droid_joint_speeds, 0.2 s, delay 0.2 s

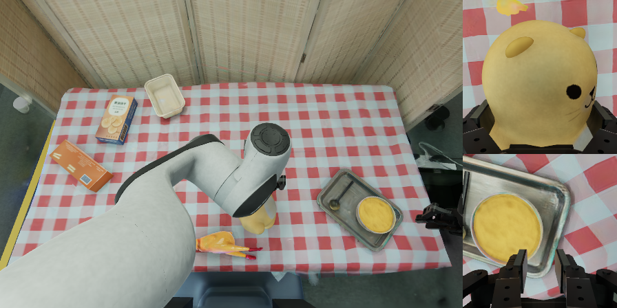R joints -18 -6 -26 -145 12 136 -68, 341 -526 171, 9 17 -98, -46 -87 -19, 25. L joints -19 10 -18 -128 5 139 -81, 434 -72 153, 0 0 -100, -6 -100 0, 76. Camera 246 -14 864, 38 2 -92, 2 -100 -2

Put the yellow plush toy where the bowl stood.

[0.00, 0.00, 0.00, 0.00, 0.00, 0.00, 0.00, 0.70, -0.16, 0.22, -0.02, 0.23, 0.10, -0.03, -0.23, 0.57]
